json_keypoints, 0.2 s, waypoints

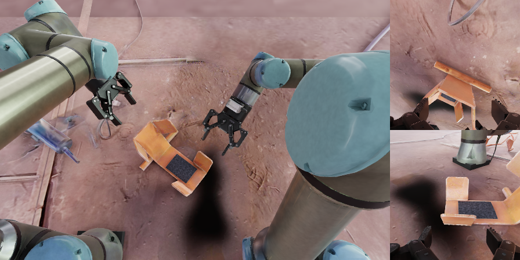R 328 -43 64, -68 50 -53, 59 81 0, 78. L 391 222 167, -39 -44 -81, 91 -29 -29, 87. Camera 76 8 766, 40 1 -92, 1 -100 -1
{"right": {"points": [409.8, -103.2, 128.1, 299.0, -82.2, 64.4, 356.7, -3.5, 64.5]}, "left": {"points": [438.1, 275.2, 264.0, 439.6, 206.8, 151.8, 341.7, 237.8, 182.8]}}

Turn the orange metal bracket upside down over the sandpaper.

{"right": {"points": [409.9, -103.0, 128.1, 299.1, -82.1, 64.4, 356.8, -3.4, 64.5]}, "left": {"points": [438.5, 271.8, 219.6, 429.5, 186.2, 120.2, 337.1, 235.4, 144.2]}}
